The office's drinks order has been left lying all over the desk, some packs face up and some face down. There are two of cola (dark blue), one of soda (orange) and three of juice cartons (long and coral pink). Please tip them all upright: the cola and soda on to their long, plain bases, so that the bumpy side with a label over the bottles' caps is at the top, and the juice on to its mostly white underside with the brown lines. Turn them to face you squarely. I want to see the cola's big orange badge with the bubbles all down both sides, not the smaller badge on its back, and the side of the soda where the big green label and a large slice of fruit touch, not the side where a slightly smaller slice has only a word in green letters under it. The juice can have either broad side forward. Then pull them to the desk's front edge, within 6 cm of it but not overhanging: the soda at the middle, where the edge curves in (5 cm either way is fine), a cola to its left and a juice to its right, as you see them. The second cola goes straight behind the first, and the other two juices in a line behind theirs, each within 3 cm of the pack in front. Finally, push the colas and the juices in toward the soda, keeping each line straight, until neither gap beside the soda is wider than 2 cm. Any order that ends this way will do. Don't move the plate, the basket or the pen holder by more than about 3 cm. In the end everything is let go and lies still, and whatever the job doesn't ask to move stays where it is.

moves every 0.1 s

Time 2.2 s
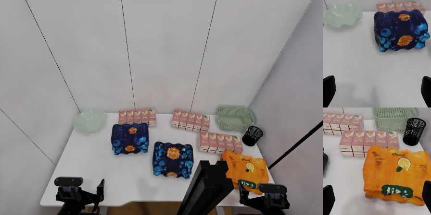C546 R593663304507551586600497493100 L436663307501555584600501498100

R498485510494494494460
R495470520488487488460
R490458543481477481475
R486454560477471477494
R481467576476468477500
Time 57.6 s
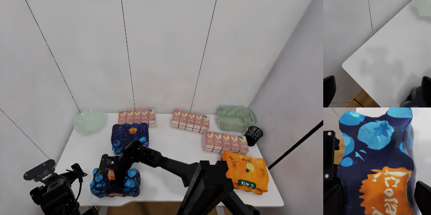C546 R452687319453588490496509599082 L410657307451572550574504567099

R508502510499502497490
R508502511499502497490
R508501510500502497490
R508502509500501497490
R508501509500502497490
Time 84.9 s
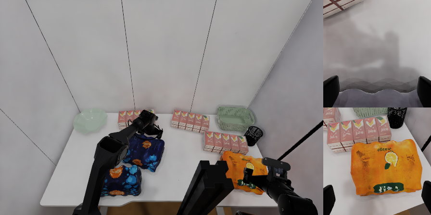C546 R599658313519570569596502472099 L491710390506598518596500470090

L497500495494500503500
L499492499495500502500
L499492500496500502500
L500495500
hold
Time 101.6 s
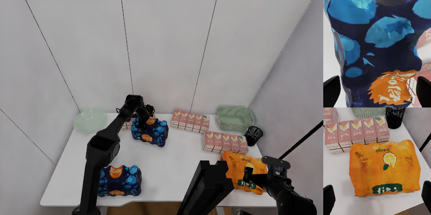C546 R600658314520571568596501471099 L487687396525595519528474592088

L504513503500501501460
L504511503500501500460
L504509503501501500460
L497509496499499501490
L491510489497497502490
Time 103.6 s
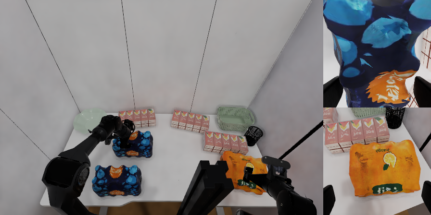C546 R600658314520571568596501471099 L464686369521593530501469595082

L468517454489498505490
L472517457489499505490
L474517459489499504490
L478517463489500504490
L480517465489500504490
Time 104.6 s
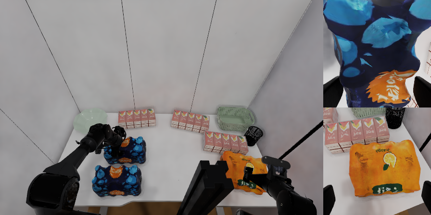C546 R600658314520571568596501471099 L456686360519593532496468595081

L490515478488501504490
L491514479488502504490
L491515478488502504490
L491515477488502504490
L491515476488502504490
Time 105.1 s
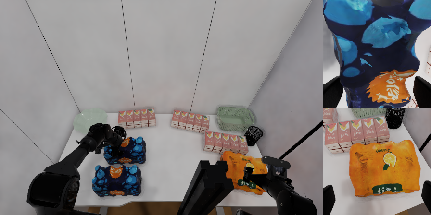C546 R600658314520571568596501471099 L456686360519593531496469595081

L491515476489502504490
L491515476489502504490
L491515476488502504490
L491514477489502504490
L491514477489502504490
L491514477489502504490
L492515476489502504460
L493517482490501503460
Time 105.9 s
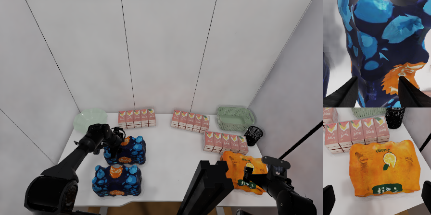C546 R600658314520570568596501471099 L455684356519594528498472596040

L493517488493500503460
L493518492494500503466
L493520497495499503482
L492522502496499503500
L493520503498499503500
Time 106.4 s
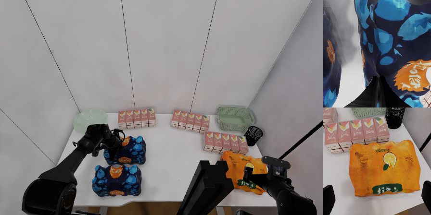C546 R600658314520570568596501471099 L455683352519595523499477597000

L493519503498499503500
L493519504498499503500
L493518504498499503500
L493518504498499503500
L493518504499499503500
L493518504499499503500
L493517504498499503540
L493516504498499503540
L493513506500499503540
L493509512502499503540
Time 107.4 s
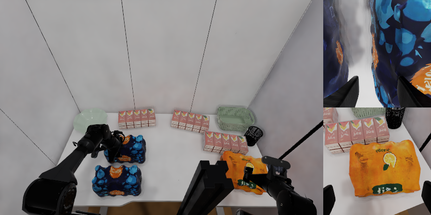C546 R600658314520570568596501471099 L455684349518597518500481598044

L494501513503498502540
L495494514504498502540
L496486515504498501524
L497481514504498501508
L498475510504499500500
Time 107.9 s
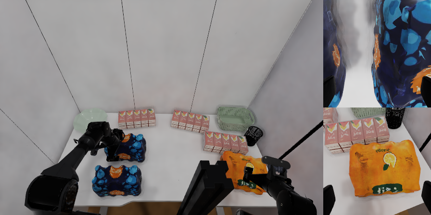C546 R600658314520570568596501471099 L454683352516597517499482598099

L499473507503499500500
L499479505504500500500
L499485505504499500500
L500488505504499500500
L500488506505499499500
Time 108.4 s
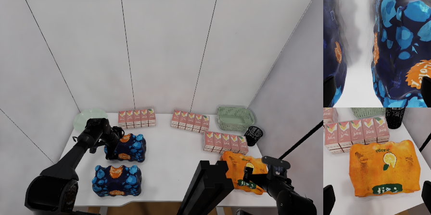C546 R600658314520570568596501471099 L453680352516597516499484599099

L500489506505500499500
L500489506505500499500
L500491506504500500500
L500493504503500500500
L500497502
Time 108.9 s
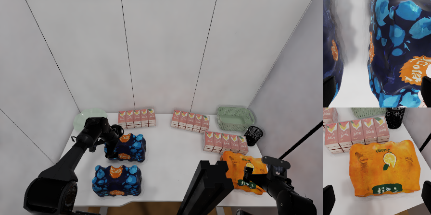C546 R600658314520570568596501471099 L453677353516597519499481598099

hold
hold
hold
L504493522501502506500
L507486544502505511500
L507502543497504513500
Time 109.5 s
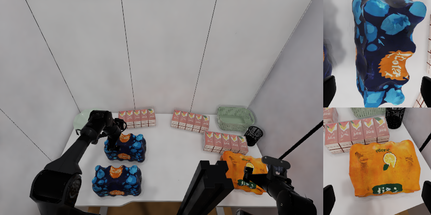C546 R600658314520570568596501471099 L454673362510597523503477597099

L505523530491503512500
L503526512490501508500
L501517503494501504500
L501507499497500502500
L501503499
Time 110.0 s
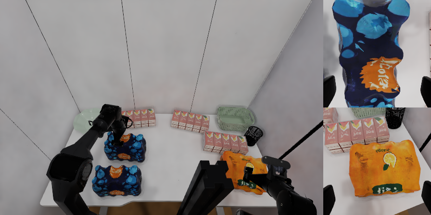C546 R600658314520570568596501471099 L455679368503599516507483598099

L501503498
L501504498
L500504498
L500503499
hold
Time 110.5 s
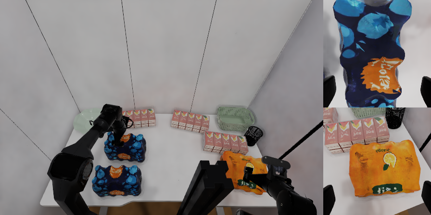C546 R600658314520570568596501471099 L455680368502599515507485599099

hold
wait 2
L501509499498500500500
L501518499497500500500
L502525499496499501500
L502528499496499501500
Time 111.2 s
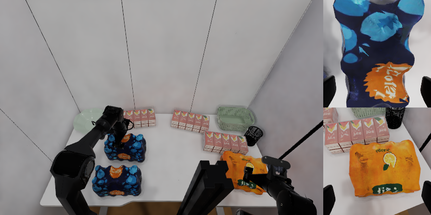C546 R600658314520570568596501471099 L456684367501599511507489599099

L502523500
L502518500498500500500
L501511501
L501506501
L501503501
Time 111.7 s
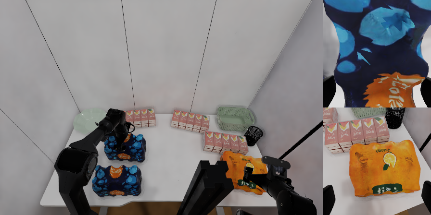C546 R600658314520570568596501471099 L456690367500600507506493600099

L501502501
L501502501501500500460
L501502501501500500460
L501501500500500499460
L501501500500500499460
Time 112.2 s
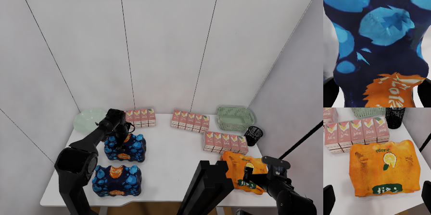C546 R600658314520570568596501471099 L456690367500600507506493600091

L500500500501500500460
L500499501
L497501487501498499490
L493503473500496499490
L492504464500494500490
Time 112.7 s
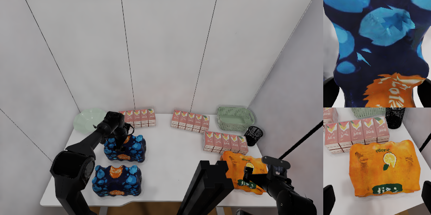C546 R600658314520570568596501471099 L456690365501599513506487599091

L491504461497493500490
L490505459494492501490
L490506464491494501490
L491506464490496502490
L493507464489498502490
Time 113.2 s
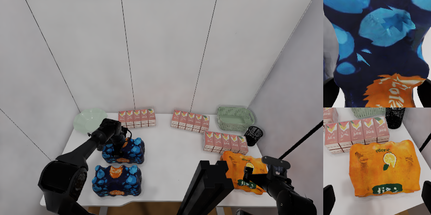C546 R600658314520570568596501471099 L455689359502598519500481598091

L494507466489498502490
L494507468489498502490
L494508469489499502490
L495506474489499502490
L495505479489499502490
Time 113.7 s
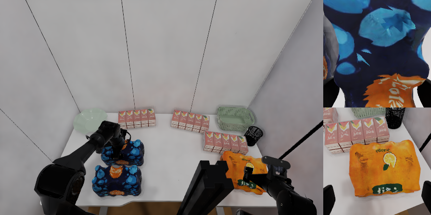C546 R600658314520570568596501471099 L454689356502598519500481598091

L496504482489499503490
L496503485489499503490
L496502486490499502490
L496502485491499502490
L496502484491500502490
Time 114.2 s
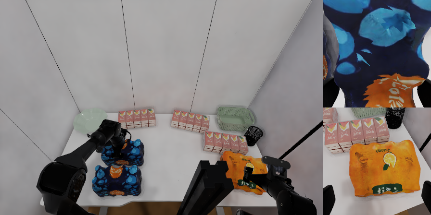C546 R600658314520570568596501471099 L454690357501599517499483599091

L496502484491500502490
L496502484492500502490
L496502484492500502490
L496502484492500502490
L497502485493500501490
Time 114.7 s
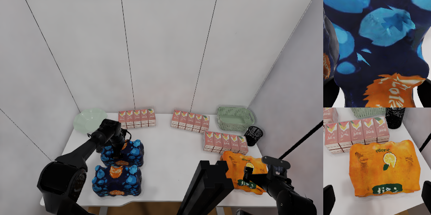C546 R600658314520570568596501471099 L454690356501599515498485599091

L497502488494500501490
L498502492496500501490
L499501496
hold
L501500502
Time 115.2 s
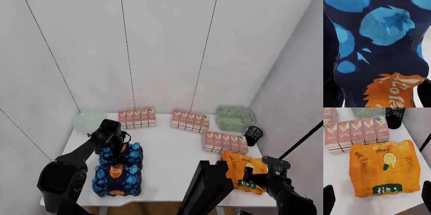C546 R600658314520570568596501471099 L453690352499600508498492600091

L501499503
L501499503
L501499503
L501499503
L501499503
L501499503
L501499503
L501499502
R508500505493494492460 L501499502501500499514
R516501511486488485460 L501499502501500499510
R529504518476478476475 L500499502501500500508
R538507522470472471494 L501499503
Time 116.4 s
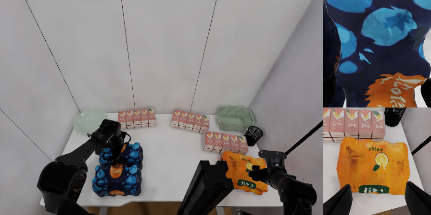C546 R606658319522579558597482487060 L453690352499600508499492600099

R545511523466466472500 L501480503503500499500
R548515522464463475500 L501461503504500499500
R552521519464460479500 L487443494511511500500
R553526516463458484500 L474435488519521502500
R554532511463455489500 L462444477522532507500
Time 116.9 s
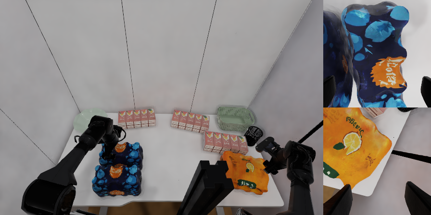C546 R627667329525593526577465552060 L448673349501598521513479597099

R555536508464454493500 L456456469521537513500
R554545502465454499500 L458468463519539519500
R553552498466453503500 L462473462519539523500
R537551495476466504500 L468479461517537527500
R521547494486479503500 L471483461517536530500
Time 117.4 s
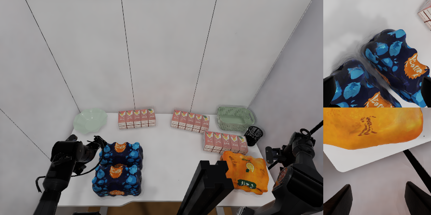C546 R647687331517598497531498595060 L432661331495589545566469568099

R509527496494491501500 L475487462515535534500
R502514495497496500500 L478490463514534538500
R499505494 L485493472511527534500
R498503493 L487495480508520530500
R498502493 L490495492506510518500
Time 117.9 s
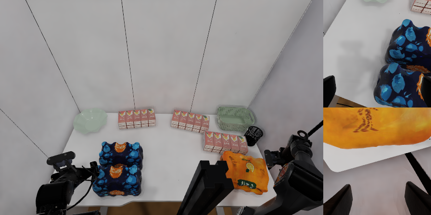C546 R649692331518598496527499596060 L426659316483576562595497531099

R498502493 L494494500504505510500
R498501495 L496493504504501505500
R499500496 L498493506504500502500
R499499498 L499494506504500501500
L499494506504500501500
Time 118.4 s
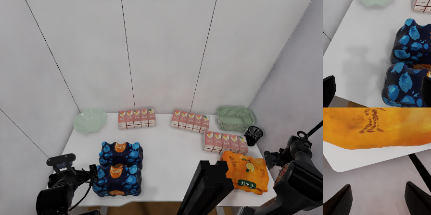C546 R648693330517598495526501597060 L425659315480575563596502528099

L499495505503500501500
L499496503
L500498501
hold
hold
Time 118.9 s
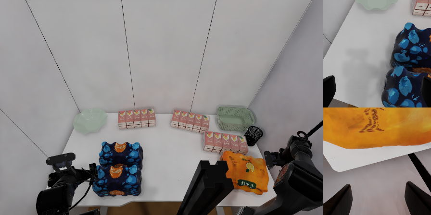C546 R648692330518598495526500597060 L425658316479573565596502528099

hold
hold
hold
hold
hold
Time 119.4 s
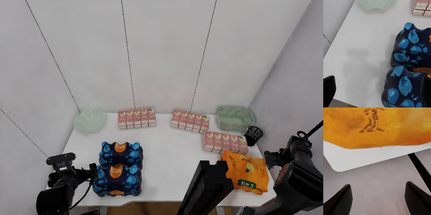C546 R648692330518598495526500597060 L425658316479573565596502528099

hold
R500515500
R500530501
R501529502
R502533504
R503535505
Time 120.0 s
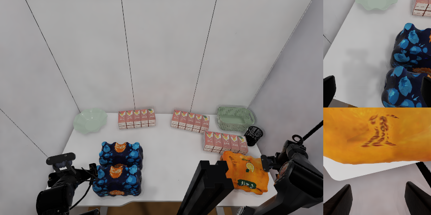C546 R648702329517598493526502597060 L425658316479573565596502528099

R499530506
R495522507
R481513509
R469510511501499500500
R471508510
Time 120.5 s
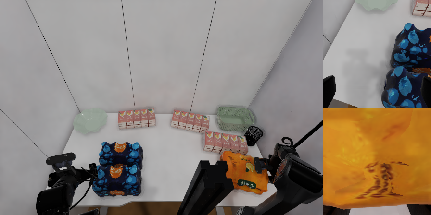C546 R644708331520598494524501597060 L425658316479573565596502528099

R464506511
R453508513500500503500
R449509513500500504500
R446509513500501504500
R444509511500501505500
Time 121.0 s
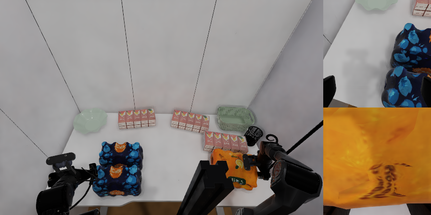C546 R631708337522597496520499598060 L425658316479573565596502528099

R453508508499501505500
R453507508499501504500
R452507508499500504500
R447506509499500504500
R445506510499499504500
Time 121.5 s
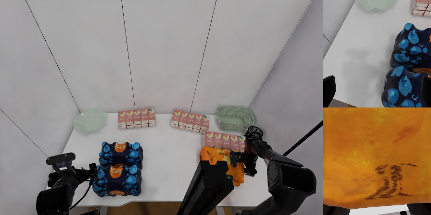C546 R616708341522597496517500598060 L425658316479573565596502528099

R444506510499499504500
R445506511499499504500
R444506512499498504500
R444506512500498504500
R443506512500498504500
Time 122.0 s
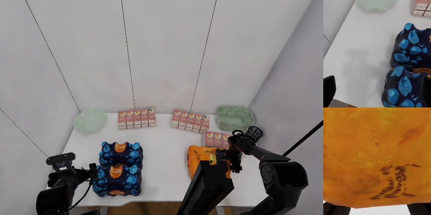C546 R599708344524597496513501599060 L425658316479573565596502528099

R441506512500498505500
R441506512500499505500
R440506512501499505500
R439506512501499505500
R438505511502498505500
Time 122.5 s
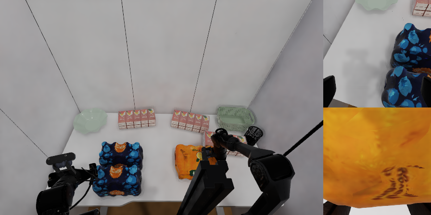C546 R582708348525597495509503600060 L425658316479573565596502528099

R441506510502498506500
R444506509502499506500
R453506508502499506500
R460506506501500506500
R471506505501500506500
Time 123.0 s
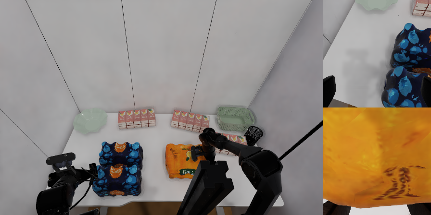C546 R571708350525597496507503600060 L425658316479573565596502528099

R478506504502501506500
R490506503502500506500
R499505502502500506500
R505505501502500506500
R508504501501501504500
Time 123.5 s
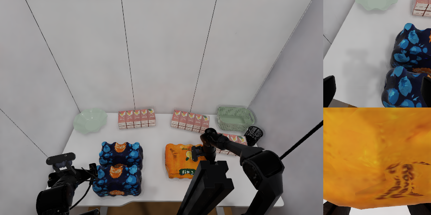C546 R571709349522598496507502600060 L425658316479573565596502528099

R510502501501501503500
R507500501
R506493502
R507486502
R504488502
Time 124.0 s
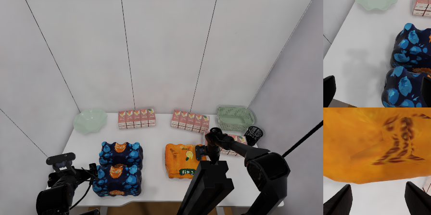C546 R575706349520598497507501600060 L425658316479573565596502528099

R502493501
R499497502
R498498502
R498498502
R498498502
R498498502
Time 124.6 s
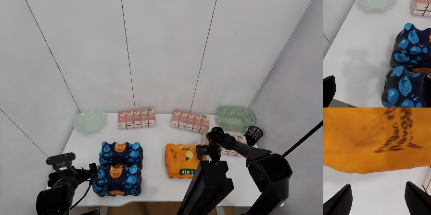C546 R576706349520598497507502600060 L425658316479573565596502528099

R499498502
hold
hold
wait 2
R501482501501500500500 L509487512505503496500
R502463502502500501500 L519475524510507491500
